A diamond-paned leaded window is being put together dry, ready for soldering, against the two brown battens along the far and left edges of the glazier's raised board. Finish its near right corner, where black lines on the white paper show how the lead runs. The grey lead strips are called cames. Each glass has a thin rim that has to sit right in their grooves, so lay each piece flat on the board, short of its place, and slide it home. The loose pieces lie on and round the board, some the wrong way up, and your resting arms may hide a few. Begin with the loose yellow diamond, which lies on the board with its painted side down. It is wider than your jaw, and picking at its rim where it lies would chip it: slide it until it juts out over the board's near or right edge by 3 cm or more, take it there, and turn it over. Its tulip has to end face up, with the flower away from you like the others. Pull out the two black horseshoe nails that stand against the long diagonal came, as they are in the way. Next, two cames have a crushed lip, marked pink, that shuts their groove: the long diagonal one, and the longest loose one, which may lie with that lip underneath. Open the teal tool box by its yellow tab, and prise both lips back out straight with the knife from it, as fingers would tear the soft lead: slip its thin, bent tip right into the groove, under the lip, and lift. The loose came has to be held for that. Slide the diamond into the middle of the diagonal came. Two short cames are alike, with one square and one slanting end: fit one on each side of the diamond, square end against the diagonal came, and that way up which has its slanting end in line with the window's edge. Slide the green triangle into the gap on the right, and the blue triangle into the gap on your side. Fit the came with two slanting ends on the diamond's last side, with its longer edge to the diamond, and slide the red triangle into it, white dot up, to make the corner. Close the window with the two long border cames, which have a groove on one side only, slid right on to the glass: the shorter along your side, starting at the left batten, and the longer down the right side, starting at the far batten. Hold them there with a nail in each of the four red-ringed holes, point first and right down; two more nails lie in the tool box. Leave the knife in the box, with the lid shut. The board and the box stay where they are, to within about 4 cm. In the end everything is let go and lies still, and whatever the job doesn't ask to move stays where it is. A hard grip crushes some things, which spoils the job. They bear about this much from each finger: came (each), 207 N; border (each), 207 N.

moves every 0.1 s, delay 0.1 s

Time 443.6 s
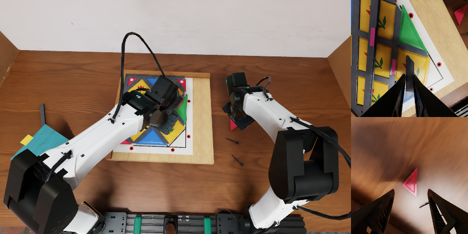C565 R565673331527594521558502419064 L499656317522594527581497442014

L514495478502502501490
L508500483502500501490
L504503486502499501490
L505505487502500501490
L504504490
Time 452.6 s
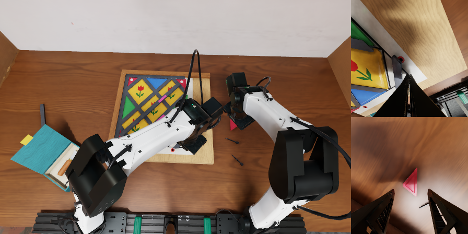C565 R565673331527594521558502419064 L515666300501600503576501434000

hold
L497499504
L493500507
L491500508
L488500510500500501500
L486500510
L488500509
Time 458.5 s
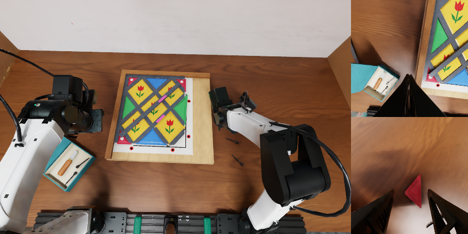C565 R565678333551577539559503419064 L437648313497594533599500510000

R502514495 L471497490505491500500
R502515496 L466496488505488500500
R501513495 L477496490505492500500
R501511495 L482497492504494500500
R501509495 L484499492504494500500
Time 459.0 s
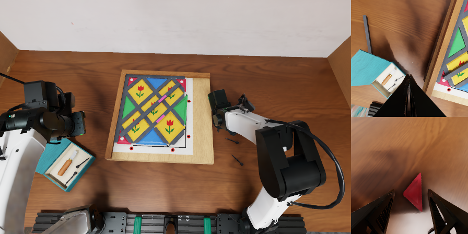C565 R565682333551577539559502419064 L424647310490593536597500525000

R501508496 L484499492504494500500
R502508495 L488499493504496500500
R502508495 L491499494503497500500
R502508495 L494499495503498499500
R502508495 L495499496503498499500
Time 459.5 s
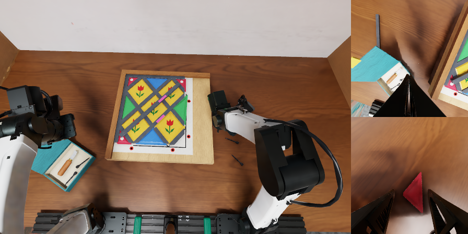C565 R565683333551577539559502419064 L416646308486592537594501533000

R501507496 L496499496503498499500
R502507495 L496499496503498499500
R502507496 L496499496503498499500
R502506496 L499500498503499499500
R502506495 L502500499
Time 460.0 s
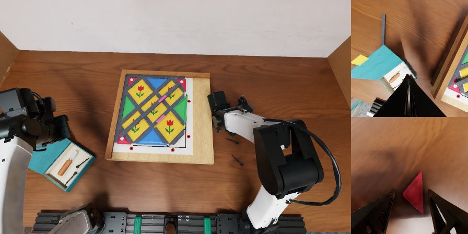C565 R565684333551577539559502419064 L413646306484591538593501538000

R502505495 L504501499
R502505495 L504501499
R501504497 L504500499
R500502498 L504500499
L503500500
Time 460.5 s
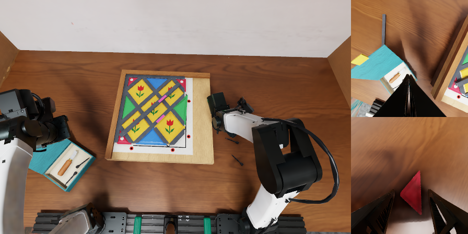C565 R566685332552576538558500419064 L413646306484591538593500538000

L502500500
hold
hold
R500500500500500500492
R500500500500500500492
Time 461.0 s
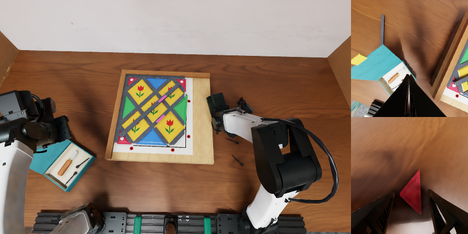C565 R566685332553576538558500419062 L413646306485591540593499537000

R500500500500500500484
R500500500500500500484
R500500500500500500484
R500501500500500500484
R500501500500500500484
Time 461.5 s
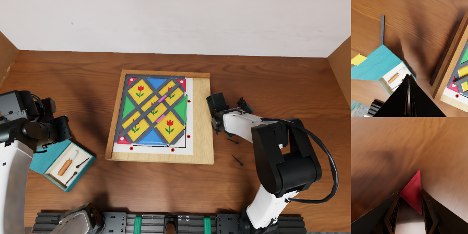C565 R566685332553576538558500419040 L413646306485591540593499537000

R500500500500500500484
R500500500500500500492
R500491500502500501492 L500485500505500503500
R500482500505499502492 L500470501511500505500
R504462498504497502490 L493466503511500505514
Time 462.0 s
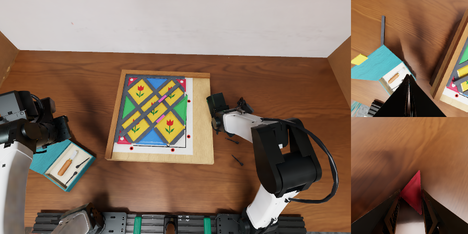C565 R566685331553576538558500419039 L414644306484589542593499537000

R508443499504494503490 L487470507509500505507
R510426501503491504490 L469492516500501503512
R514422501501489504490 L456509523493501501508
R522433501500482504490 L448525526487502498518
R527445500501475504490 L448529526486504497513
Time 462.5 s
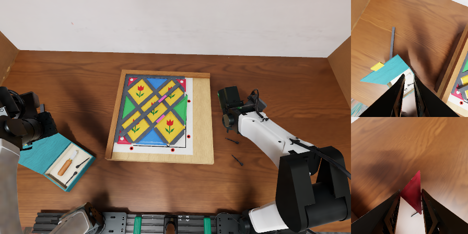C565 R570666327549577540563500423039 L402641309480588542591501540019

R526486496500473501490 L447526528488505497516
R519525493498472499490 L446525528488505496510
R512559488494474498490 L450530526489505495505
R511568487493476497490 L453535524490505495500
R506557491494481498490 L460544521492504495500
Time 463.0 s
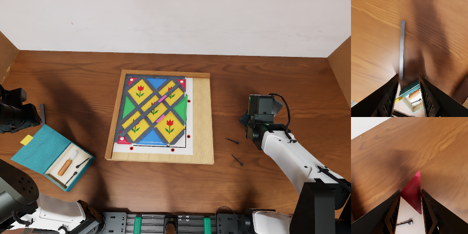C565 R581668327538574556580504440039 L380656318487596524592502539038

R503547492493485499490 L465551519493504495500
R500524497496489500490 L479536514496503496500
R499509500498493501490 L489517510499502498500
R499505502500495501490 L495500509
R500508503501497502490 L495495510
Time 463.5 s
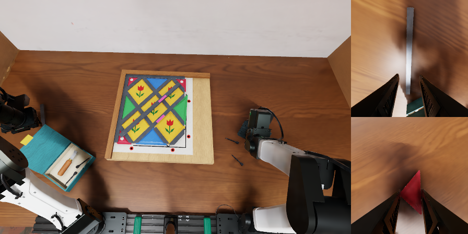C565 R583682324532576556587499451039 L371671321494599515593500537038

R500509500500498502490 L496497509
R500506499 L496497508
L498500506
R501499502 L500503502
R501499502 L501504501
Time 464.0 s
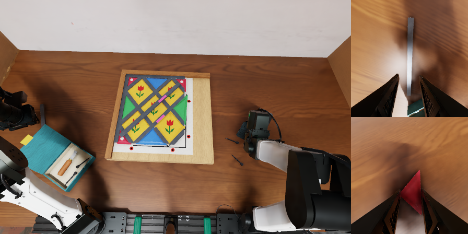C565 R583685324532576556588499452039 L369670323493598518593500536038

R501499502 L501502500
R500499502
hold
hold
hold
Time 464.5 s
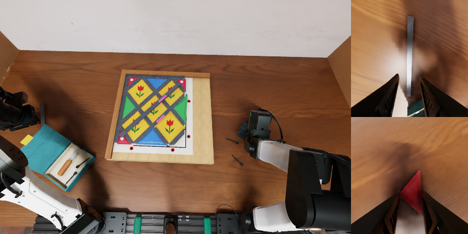C565 R583685324531576557588500453039 L369670323494598517593500536038

hold
hold
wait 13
R500499501500500500516
R500499501500500500516
R501499501504500497511
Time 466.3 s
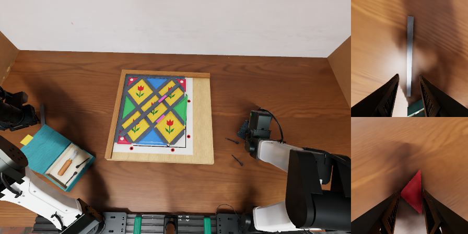C565 R583685324529577557588501453048 L369670323494598517593500536038

R502499501508500495500
R502503497509501493500
R501512487505501492500
R502515485505502491500
R501516485504501490500
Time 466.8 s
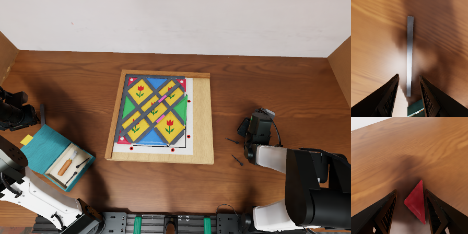C565 R583681328532563570589506454054 L369670323494598517593500536038

R501516484503501490500
R501516485503502490500
R500514485500502492500
R500515484496502495500
R501510487495502496500
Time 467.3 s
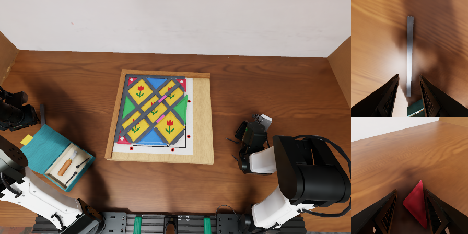C565 R584683328537551577589504454054 L369670323494598517593500536038

R500508489496501497500
R500508490496501497500
R500508490496501497500
R500507491497501498500
R500505494
